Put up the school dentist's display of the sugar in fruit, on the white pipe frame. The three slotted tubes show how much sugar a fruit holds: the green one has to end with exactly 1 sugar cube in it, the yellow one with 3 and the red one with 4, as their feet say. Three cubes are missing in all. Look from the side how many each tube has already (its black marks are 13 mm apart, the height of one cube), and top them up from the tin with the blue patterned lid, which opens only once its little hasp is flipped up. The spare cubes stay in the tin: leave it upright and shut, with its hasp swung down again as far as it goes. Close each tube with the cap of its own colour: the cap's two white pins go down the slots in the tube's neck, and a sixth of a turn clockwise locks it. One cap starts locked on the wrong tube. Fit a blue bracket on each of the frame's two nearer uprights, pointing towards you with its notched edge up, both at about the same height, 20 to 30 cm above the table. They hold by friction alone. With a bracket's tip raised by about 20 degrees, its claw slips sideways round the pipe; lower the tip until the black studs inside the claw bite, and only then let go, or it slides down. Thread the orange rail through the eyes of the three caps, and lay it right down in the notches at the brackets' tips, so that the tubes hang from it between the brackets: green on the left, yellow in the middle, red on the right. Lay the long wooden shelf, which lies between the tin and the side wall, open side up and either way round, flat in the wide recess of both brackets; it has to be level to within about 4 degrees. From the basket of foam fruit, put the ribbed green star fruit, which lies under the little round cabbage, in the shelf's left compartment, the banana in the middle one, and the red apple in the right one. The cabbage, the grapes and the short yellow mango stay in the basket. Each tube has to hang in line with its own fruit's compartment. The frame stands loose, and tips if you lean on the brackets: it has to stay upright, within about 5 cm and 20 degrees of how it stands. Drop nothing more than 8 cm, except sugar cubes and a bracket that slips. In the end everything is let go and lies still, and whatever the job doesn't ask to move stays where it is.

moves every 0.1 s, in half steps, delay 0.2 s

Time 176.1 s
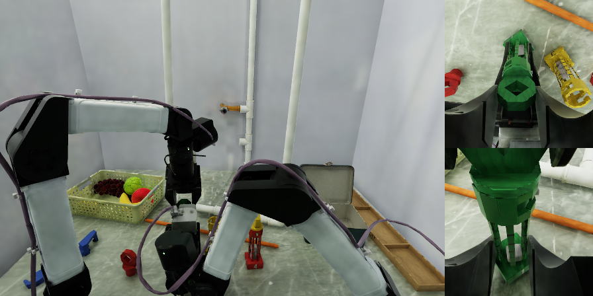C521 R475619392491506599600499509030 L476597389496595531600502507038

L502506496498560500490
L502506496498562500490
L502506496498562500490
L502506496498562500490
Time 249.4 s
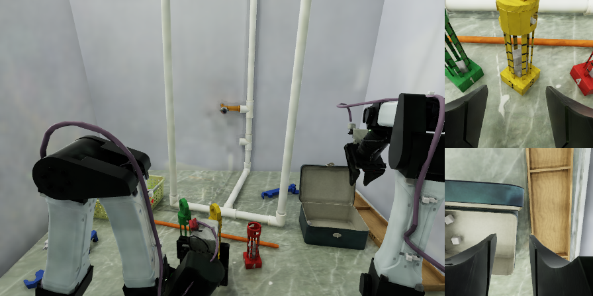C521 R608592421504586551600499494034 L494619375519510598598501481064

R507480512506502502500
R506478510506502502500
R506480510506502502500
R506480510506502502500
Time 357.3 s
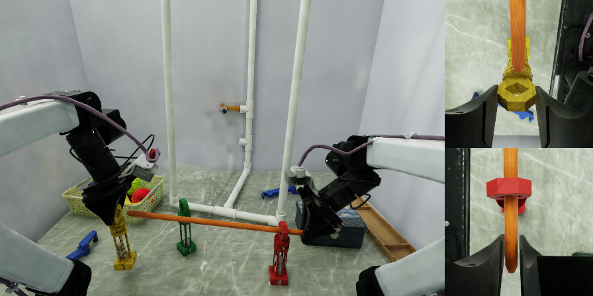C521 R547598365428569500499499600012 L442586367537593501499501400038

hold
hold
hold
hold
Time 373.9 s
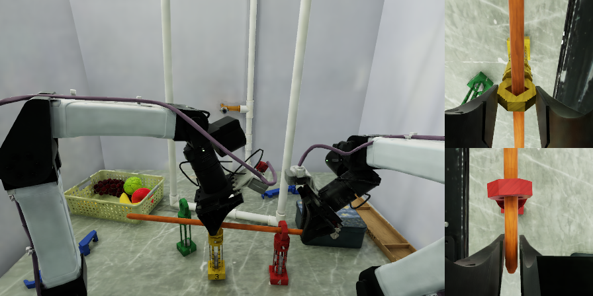C521 R547598366428569500499499600012 L498593366536593500500501400038

hold
hold
hold
hold
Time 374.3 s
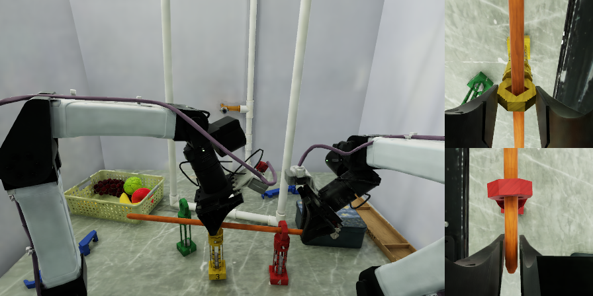C521 R547598366428569500499499600012 L498593366536593500500501400038

hold
hold
hold
hold
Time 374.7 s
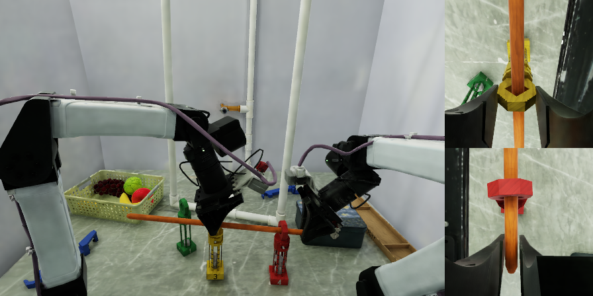C521 R547598366428569500499499600012 L498593366536593500500501400038

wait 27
L500500500500500498519
L500500500500500500519
L500500500500500500519
hold
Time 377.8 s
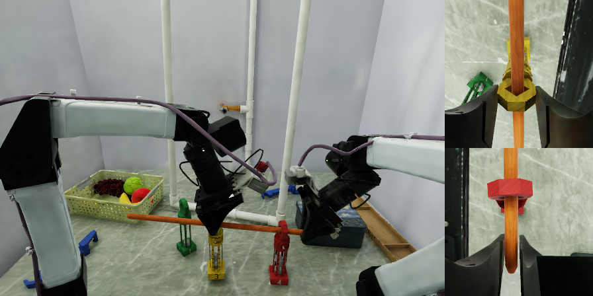C521 R547598366428569500499499600012 L499593366536593501500501400054

hold
hold
hold
L496500498
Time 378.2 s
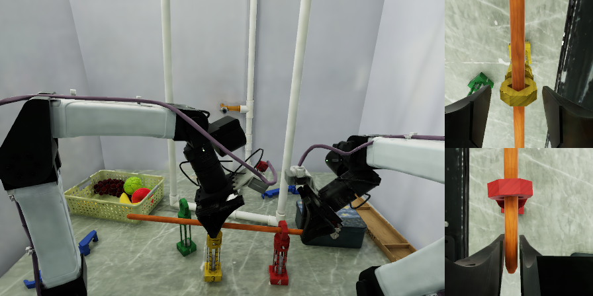C521 R547598366428569500499499600012 L499593366536593501500501400056

L496502498
L488494495498500504500
L482488493496500504500
L474466493496500506500
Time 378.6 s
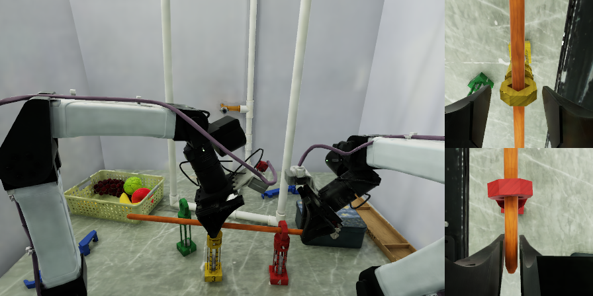C521 R547598366428569500499499600012 L499593366536593501500501400056

L466444494496498506500
L464432500498490504500
L460434508498482502500
L446462533496470502500
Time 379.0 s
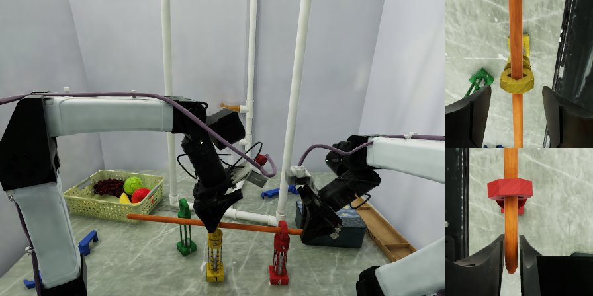C521 R547598366428569500499499600012 L498586366537593501500501400056

L435488553496460504500
L440506551496464506500
L441518553496466506500
L440528551496468508500
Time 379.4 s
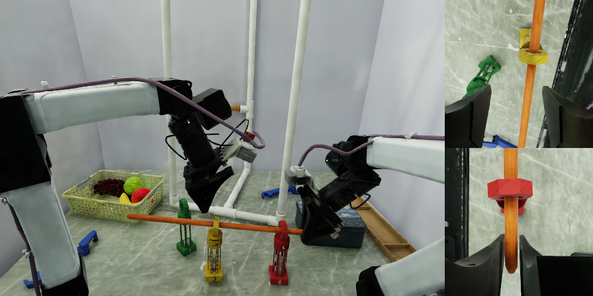C521 R547598366428569500499499600012 L491579373540591508515502401056

L437534555494466508500
L446530551496470506500
L460530542498474506500
L468530534498476504500
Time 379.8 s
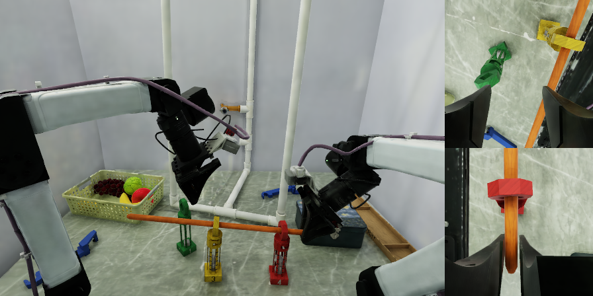C521 R547598366428569500499499600012 L484580380538592512528501404056

L469530530498476504500
L471530529498476504500
L475526523498480504500
L479524521498482506500
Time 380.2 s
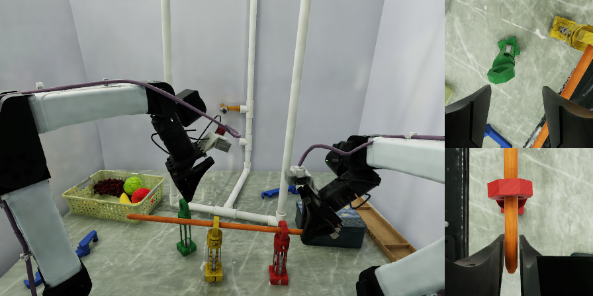C521 R547598366428569500499499600012 L480582385536592516538501408056

L479524517498484506500
L479528513498484506500
L479534511496484508500
L480534507496484508500
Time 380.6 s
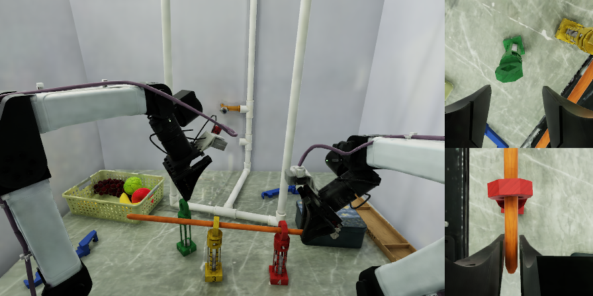C521 R547598366428569500499499600012 L478583388536592518543501410056

L482526507496488506500
L486522507498490506500
L486520507498492506500
L488520505498492506500
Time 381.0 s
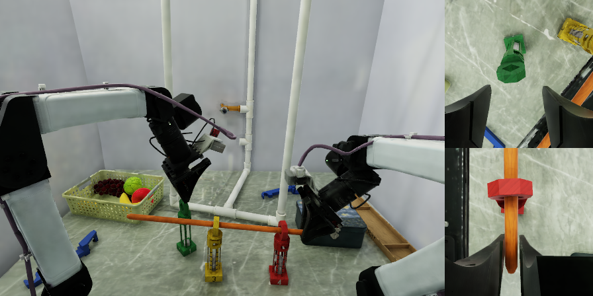C521 R547598366428569500499499600012 L477584388534592518546500411056

L486520505498492506500
L488518503498494506500
L492510502498496504500
L496504502
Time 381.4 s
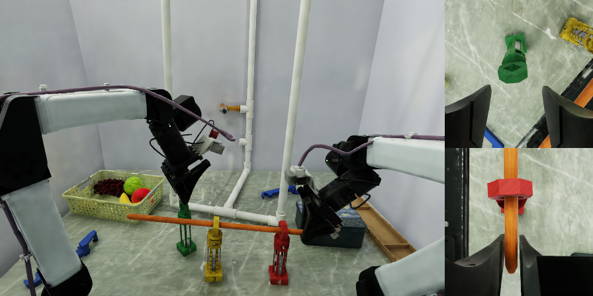C521 R547598366428569500499499600012 L476586388533593518548500412056

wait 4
R502500500500500496490 L502508500500496500500
R502498500 L500514502500492500500
R502498500500500494490 L502528504500486500500
R502498502500502492490 L502534504500484500500
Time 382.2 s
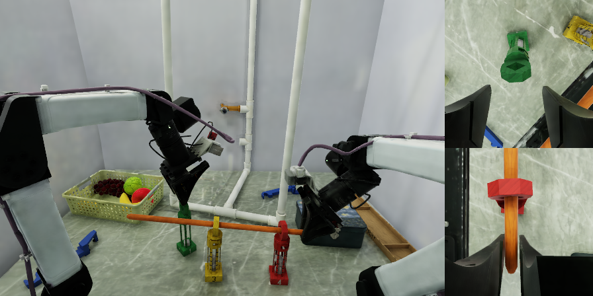C521 R546598365428569500499499600012 L475587389531593519550501414056

R504498504500502492490 L504528506500486498500
R504498504502502494490 L506522506502490498500
R504498504 L508516508504494496500
R504498502 L508518506
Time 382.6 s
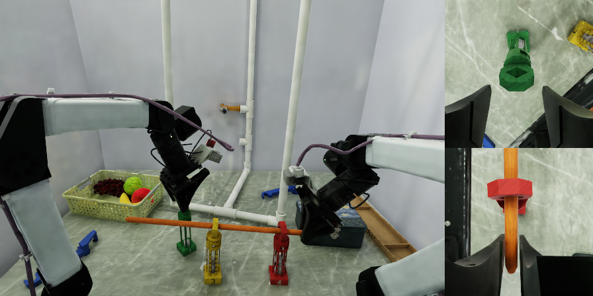C521 R546598365429570499499500600012 L475593389529594520556500417056

R504498502 L506516504
L508510504
L508510504
L506512502
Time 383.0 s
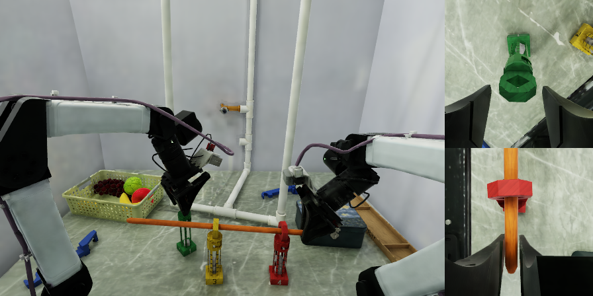C521 R547598365430571499499500600012 L475595389529594520558500418056

L504512500
L504506500
L504500500
L504498500
